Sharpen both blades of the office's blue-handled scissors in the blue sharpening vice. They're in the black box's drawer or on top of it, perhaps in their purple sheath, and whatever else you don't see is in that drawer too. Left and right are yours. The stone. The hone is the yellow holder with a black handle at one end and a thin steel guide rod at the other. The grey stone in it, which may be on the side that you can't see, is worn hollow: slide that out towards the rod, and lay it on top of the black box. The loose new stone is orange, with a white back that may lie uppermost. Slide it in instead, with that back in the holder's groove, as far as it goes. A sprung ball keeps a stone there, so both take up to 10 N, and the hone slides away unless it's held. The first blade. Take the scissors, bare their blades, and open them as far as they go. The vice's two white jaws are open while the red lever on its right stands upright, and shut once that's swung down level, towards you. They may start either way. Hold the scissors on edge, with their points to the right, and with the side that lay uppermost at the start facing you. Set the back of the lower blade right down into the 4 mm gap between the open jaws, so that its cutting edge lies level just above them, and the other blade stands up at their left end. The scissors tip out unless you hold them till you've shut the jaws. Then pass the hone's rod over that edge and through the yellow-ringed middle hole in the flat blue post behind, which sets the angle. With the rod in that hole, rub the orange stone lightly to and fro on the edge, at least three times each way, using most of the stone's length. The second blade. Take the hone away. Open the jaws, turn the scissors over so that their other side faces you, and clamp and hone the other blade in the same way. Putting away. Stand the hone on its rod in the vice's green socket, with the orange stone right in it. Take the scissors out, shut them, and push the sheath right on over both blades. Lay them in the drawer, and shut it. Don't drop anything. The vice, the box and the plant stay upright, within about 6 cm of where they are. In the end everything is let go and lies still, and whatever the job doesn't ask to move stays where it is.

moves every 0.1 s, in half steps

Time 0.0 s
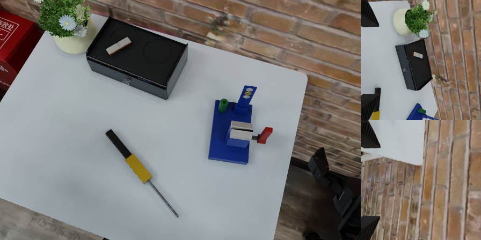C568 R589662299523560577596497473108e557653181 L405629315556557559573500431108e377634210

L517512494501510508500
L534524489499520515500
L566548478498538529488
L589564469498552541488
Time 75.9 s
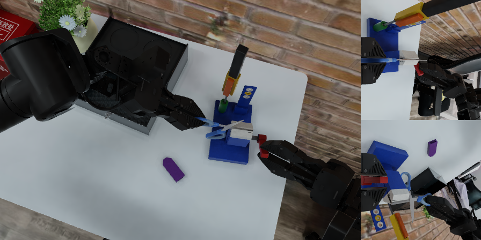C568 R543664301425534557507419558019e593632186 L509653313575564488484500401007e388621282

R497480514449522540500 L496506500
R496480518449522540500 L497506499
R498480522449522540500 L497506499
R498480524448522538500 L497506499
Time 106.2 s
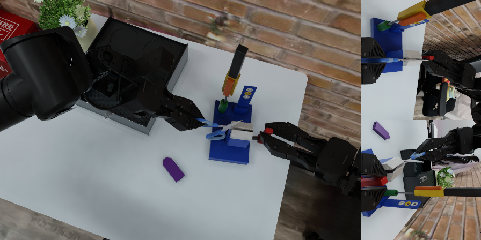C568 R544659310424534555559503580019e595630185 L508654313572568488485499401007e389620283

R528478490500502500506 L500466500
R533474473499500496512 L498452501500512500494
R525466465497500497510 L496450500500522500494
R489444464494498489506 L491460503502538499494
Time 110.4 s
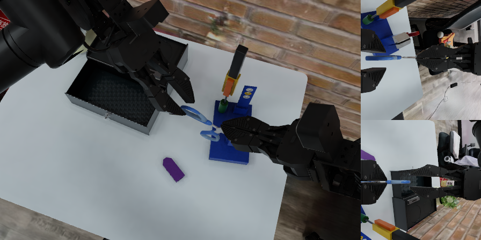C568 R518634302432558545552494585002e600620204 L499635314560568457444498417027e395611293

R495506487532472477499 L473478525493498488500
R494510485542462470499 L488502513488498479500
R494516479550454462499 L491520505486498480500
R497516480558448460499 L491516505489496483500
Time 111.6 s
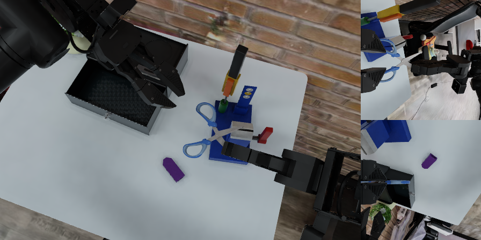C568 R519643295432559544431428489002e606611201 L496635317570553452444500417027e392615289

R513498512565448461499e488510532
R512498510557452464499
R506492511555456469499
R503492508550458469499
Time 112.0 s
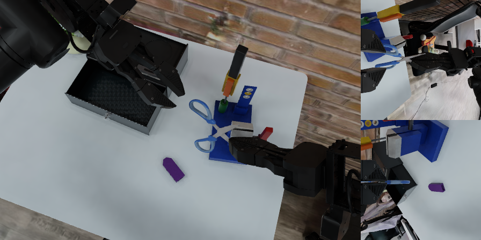C568 R522644297432558545428459444002e604613205 L496635317570553452444500417027e392615289

R500494506547458470499
R502496506545460473499
R500502500533472479499
R498504494520480486499
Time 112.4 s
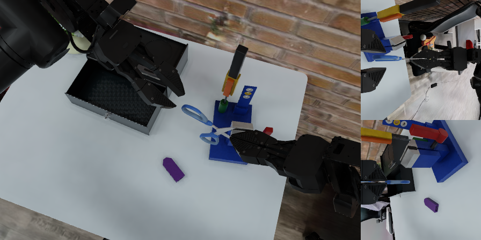C568 R523643299432558545441494419002e606610203 L496635317570553452444500417027e392615289

R497500497511490494499
hold
hold
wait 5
L510508492
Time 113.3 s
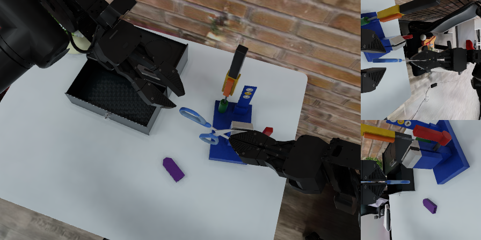C568 R523643298432558545445500417002e606609202 L496635317570553452444500417027e392615289

L520516486
L530526478
L537532474
L532526476499502503493
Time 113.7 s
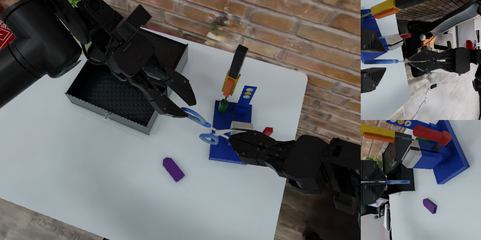C568 R523643298432558545445500417002e606609202 L501639313571552453445500417027e394617289

L523520481499502503493
L512512491501500502475
L503506497501500502478
L500502500500500500487
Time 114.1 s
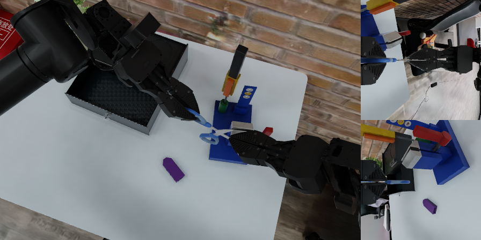C568 R523643298432558545445500417002e606609202 L504642311570553452444499417009e396619289

L500502500500500500493
L500502500501500502493
L500502500501500502493
R500500500500498500521
R500500500500500500521
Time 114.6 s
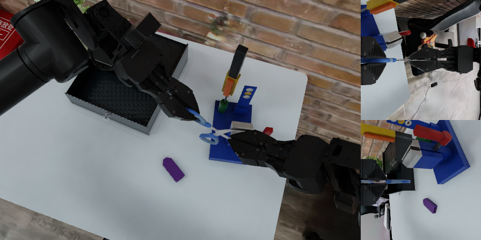C568 R523643298432558545445500416010e606609202 L504642311570553452444499417009e396619289

R500500500500500500516
R502502499499500498506
hold
hold
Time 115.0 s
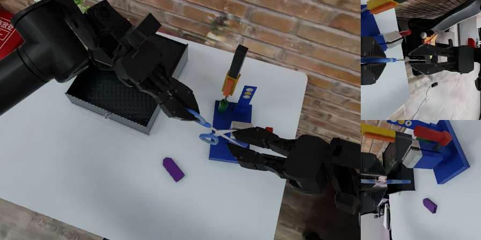C568 R523643298432558544445500416021e607608201 L504642311569553452444499417009e396619289

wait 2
R516488492
R530474483
R550462475492510507500
R561458469486520514500
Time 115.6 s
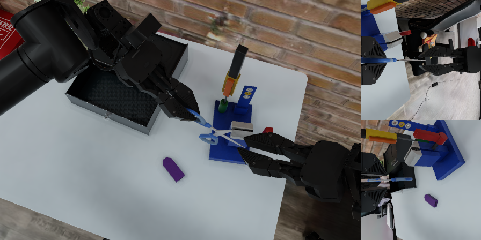C568 R527639294431558543444495417021e609605197 L504642311569553452443499418009e396619289

R557482487467542527500
R541506502451558541500
R532518505445564552500 L505504502502488499492
R534520505442566557500 L508508504503478501492
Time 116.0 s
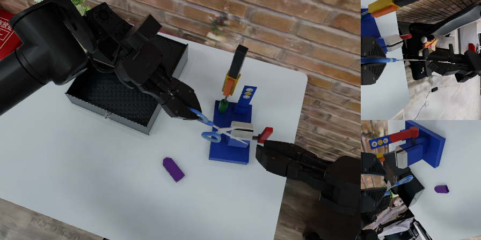C568 R536637293433552553426448458021e610603188 L506642312572554457449500414009e393619288

R539526503439568561505 L506514500501462504492
R539530503438568563505 L513516501501448504492
R538534499439564565505 L508522493501458504492e461512459
R534538494439562567500 L507524491501466504492e476520464
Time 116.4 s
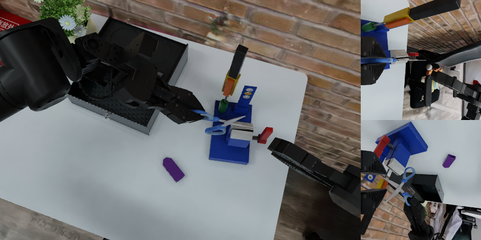C568 R543640295437545564458412521026e610599177 L508646313581556484480500402009e385619281

R531538493441560571500 L504526494500480500492
R529538492442556573500 L499528492
R527534492443554576500 L497520499
R528530494445554578500 L498508501
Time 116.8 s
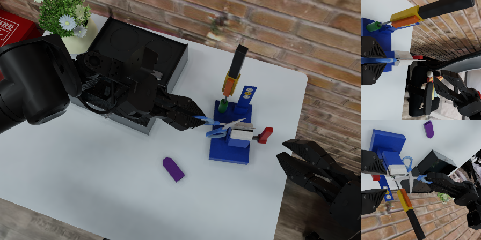C568 R549644295442538572527425561026e611592171 L509651312582556488485500401009e384621278

R528532494448550579500
R526530495449548581500
R524528495457542573505
R520524497463536563505
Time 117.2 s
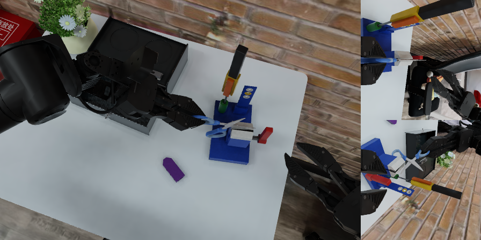C568 R554648295448532579578479559028e611590170 L509651312582556488485500401009e384621278

R516518496474524544505
R509512497484514527500
R504506499492508514500
R501504497
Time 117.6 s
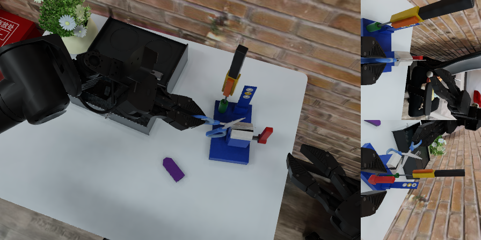C568 R556650295450531581585499553032e611590169 L509651313582556488485501401009e384621278

hold
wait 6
R493506511500488500500 L498506501
R487512524499476498500 L497514499497502499492
R486514550499464496500 L497516499
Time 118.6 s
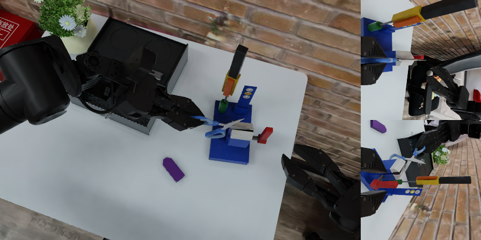C568 R553654296439534572577501564032e609598172 L508652313582556487484500401009e383621278

R481516564499452496500 L500514500
R475510571502464499494 L502510499
R468508569504478500494 L502510499
R463510545502490499491 L502510499
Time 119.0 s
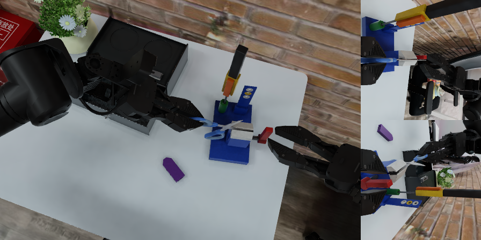C568 R547658307425535556559500580027e604617184 L508654313582556487484500401009e384622277

R469508533500498500494 L502510499
R482504515 L501508497
R491500505 L499508498
R501500502 L499506498
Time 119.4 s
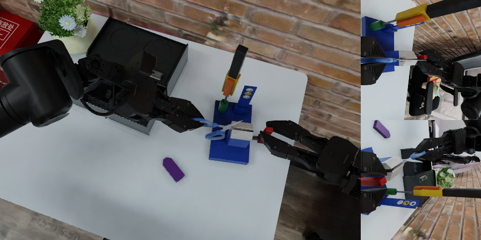C568 R544659310424535555559500581023e602620188 L508655313582555487484500401009e384622277

L499504498
L500504500
L500504500
L499504498
L499504498
L502504499
L502504499
L499504498
L499504498
L499504498
R498500494512496493500
R498500488522490485500
R497508475535484474500
R497512469546478464500
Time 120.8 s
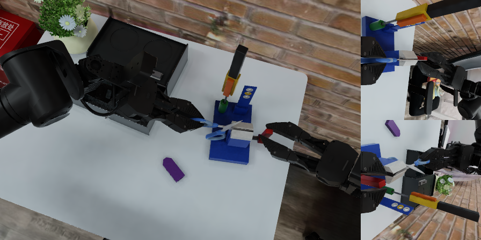C568 R544659308425535556549472583023e602621186 L508655313582555487484500401009e384622277

R494518466550476462495
R494522466550476462495
R493526470550474462500
R495526474552474462500
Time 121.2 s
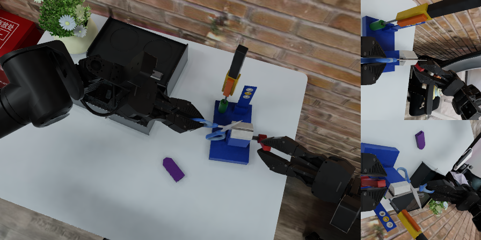C568 R543662302424535555523436573019e601622186 L508655313582556487484500401009e384622277

R498522484555476463500
R501518487555476463500
R502520489554476461500
R502520493554476461500
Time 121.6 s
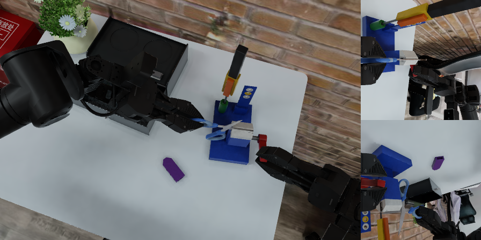C568 R542668298424535555484408536019e598626190 L508655313582556487484500401009e384622277

R500522496551476464500e483522511
R501524497549476465500e484520504
R499518498537484474500
R499510498525490482500
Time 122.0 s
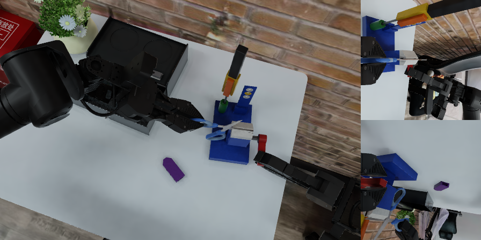C568 R542672298424534555460408502019e596628190 L508655313582556487484500401009e384622277

R515498484512494491506
R532492471501498497506
R542488470497500499512
R538486471496502501509
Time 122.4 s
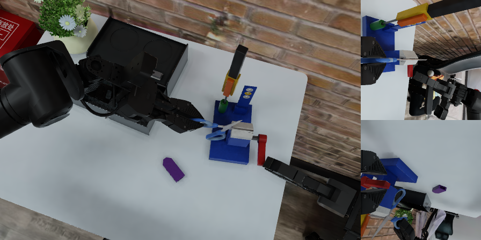C568 R548670294424535555458409499027e599625187 L508655313582556487484500401009e384622277

R522488484499502503506
R508498493
hold
hold
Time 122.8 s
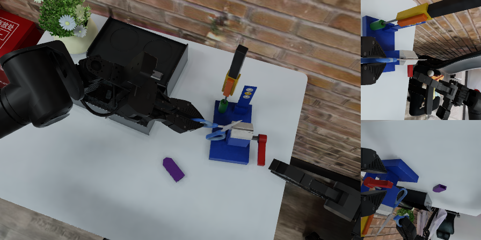C568 R550670292424534556459409500031e600624186 L508655312582556487484500401009e384622277

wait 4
R496480508489504506500
R492464518477508513500
R488444532469510520500
R484438538462512525500
